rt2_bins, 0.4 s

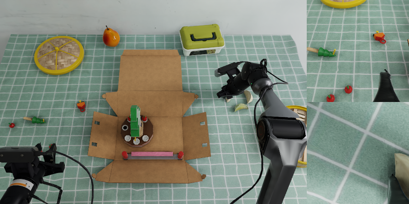R 484 -310 16, 18 9 -98, 43 -90 0, 25. L 200 298 204, 85 0 -52, 0 -100 0, 35. Camera 0 -3 851, 47 0 -88, 0 -100 0

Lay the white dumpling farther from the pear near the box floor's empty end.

0 128 128 159 128 128 128 204 128 128 128 128 128 128 163
